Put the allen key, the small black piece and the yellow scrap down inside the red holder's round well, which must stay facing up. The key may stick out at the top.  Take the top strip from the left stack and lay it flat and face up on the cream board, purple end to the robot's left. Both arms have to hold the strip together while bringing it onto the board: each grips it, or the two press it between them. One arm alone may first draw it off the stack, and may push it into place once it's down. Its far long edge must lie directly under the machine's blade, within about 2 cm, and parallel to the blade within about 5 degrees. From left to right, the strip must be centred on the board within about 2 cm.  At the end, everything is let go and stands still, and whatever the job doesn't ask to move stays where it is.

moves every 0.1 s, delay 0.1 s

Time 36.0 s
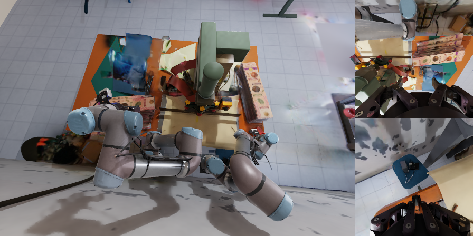C573 R645790279500600499412500547010 L433655315505587549400500510087

R510446504
R520447508
R520460507
R516473506
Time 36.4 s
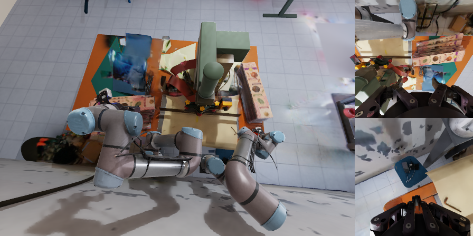C573 R647777280500600499412500547010 L433655315505587549400500510087

R510484503
R505492502
R503496501
R502498500
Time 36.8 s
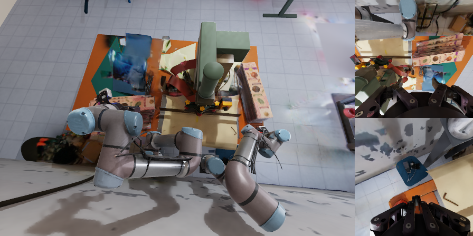C573 R650773281500600499412500547010 L433655315505587549400500510087

R501498500
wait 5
R514501507
R547505521
R580512533
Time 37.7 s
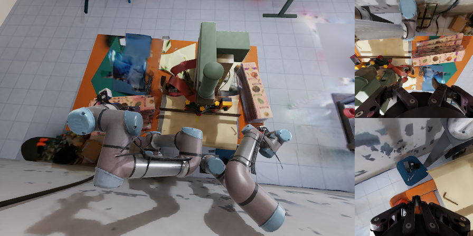C573 R651772281500600500412500547010 L433655315505587549400500510087

R590516535
R573515528
R550512518
R528508509
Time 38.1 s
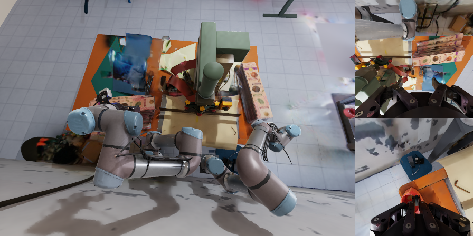C573 R669774288500600500412500547010 L433655315505587549400500510087

R514505504
R507503502
R503502501
R501502501
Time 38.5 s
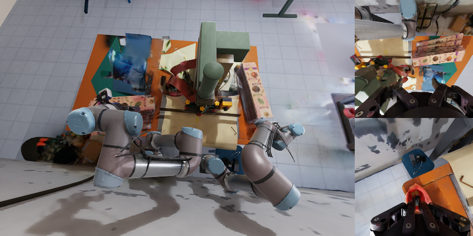C573 R674776290500600500412500547010 L433655315505587549400500510087

R500501500
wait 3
R500505500
R500510501
R500516500
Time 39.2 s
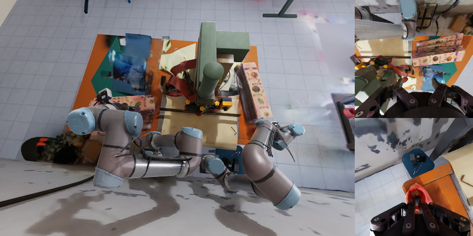C573 R675776290500600500412500547010 L433655315505587549400500510087

R500520500
R500523500
R500520500
R500520500
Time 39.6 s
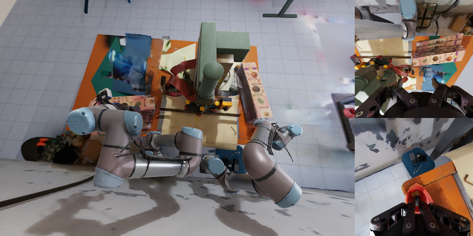C573 R675780290500600500412500547010 L433655315505587549400500510087

R499521500
R499518500
R499516500
R499511500
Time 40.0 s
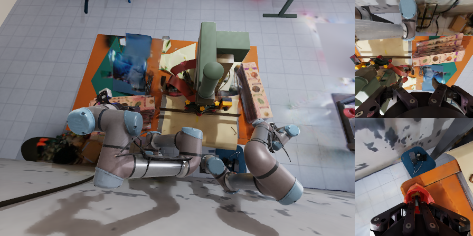C573 R675785290500600500412500547010 L433655315505587549400500510087

R499507500
R499504500500501500514
R499502500500501500507
R500501500500501500507
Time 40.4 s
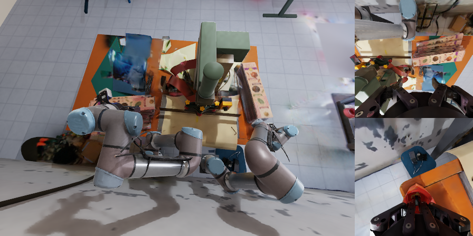C573 R675787290500600500412500548010 L433655315505587549400500510087

R500501500500500500507
hold
hold
hold
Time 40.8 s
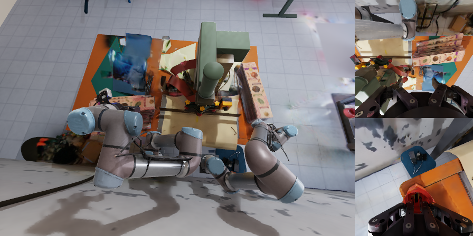C573 R675787290500600500412500548017 L433655315505587549400500510087

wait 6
R500493500
R500487500
R500468500
R501451500
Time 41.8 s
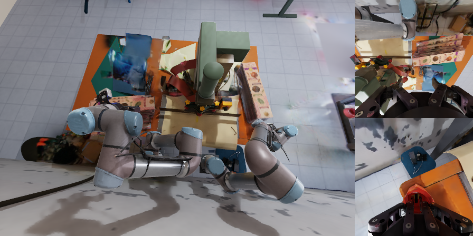C573 R675786290500600499412500548017 L433655315505587549400500510087

R501433500501500500507
R501421500501500500507
R500435500501500500507
R500453500500500500507
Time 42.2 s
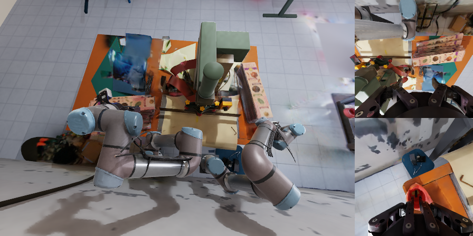C573 R675773290500600500412500548019 L433655315505587549400500510087

R499472500
R500485500
R500493501
R500496501
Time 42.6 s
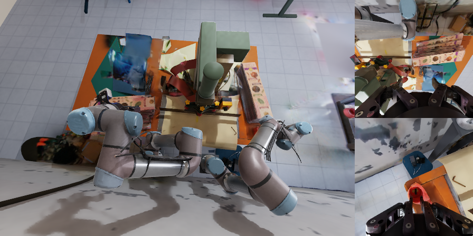C573 R675764290499600500412500547024 L433655315505587549400500510087

R500498501
hold
hold
hold
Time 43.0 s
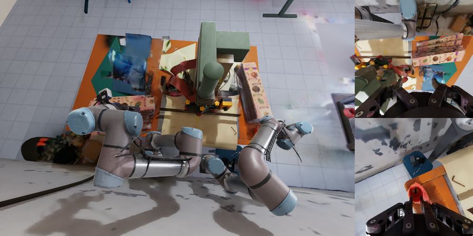C573 R675763290500600500412500548024 L433655315505587549400500510087

hold
R493504506500496500500
R472512523500484500500
R440524542500468500500
R405536559500450500500
R416532550500456500500
R395538550500446500500
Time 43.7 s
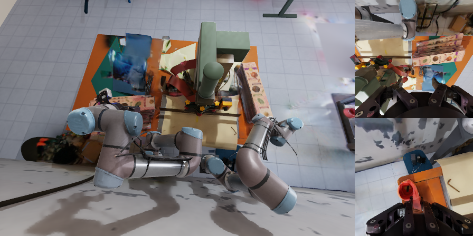C573 R663768299500600500404500527024 L433655315505587549400500510087

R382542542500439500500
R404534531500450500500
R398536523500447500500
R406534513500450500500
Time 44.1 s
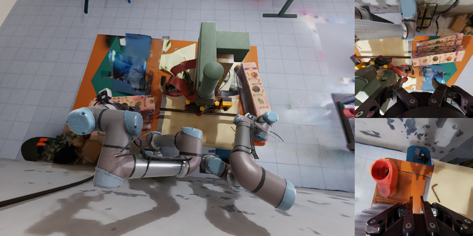C573 R638777311500600500402500482024 L433655315505587549400500510087

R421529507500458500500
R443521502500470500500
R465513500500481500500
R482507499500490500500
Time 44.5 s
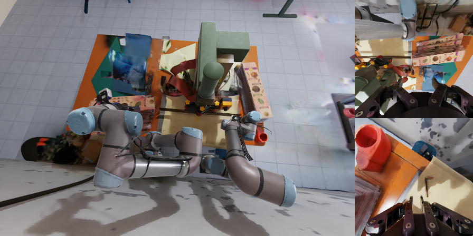C573 R619783314500600500414500449024 L433655315505587549400500510087

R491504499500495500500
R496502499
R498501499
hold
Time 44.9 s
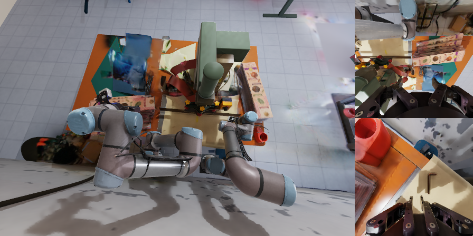C573 R616785314500600500417500444024 L433655315505587549400500510087

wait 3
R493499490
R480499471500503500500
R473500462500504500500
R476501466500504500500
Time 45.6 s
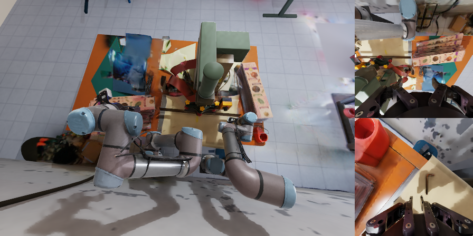C573 R614784312500600500417500444024 L433655315505587549400500510087

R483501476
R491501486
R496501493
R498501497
